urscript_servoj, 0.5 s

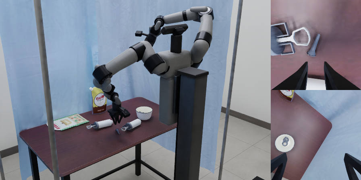R joints -130 52 -103 -106 112 50 10, 398 -138 484, 54 2 -84, 53 -78 33, 89. L joints -39 64 -71 -114 -64 -34 -53, 290 188 76, 0 0 -100, -5 100 0, 25. Camera -1088 1148 907, 73 -59 -34, -63 -78 0
servoj([-2.2771, 0.9036, -1.7979, -1.8571, 1.9565, 0.8721, 0.1820]) # right
rq_move(3) # right
servoj([-0.6873, 1.1234, -1.2319, -1.9905, -1.1182, -0.5921, -0.9170]) # left
rq_move(183) # left

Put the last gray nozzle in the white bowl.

servoj([-0.5777, 1.0191, -1.2146, -1.8498, -1.2683, -0.5897, -0.8368]) # left
rq_move(181) # left
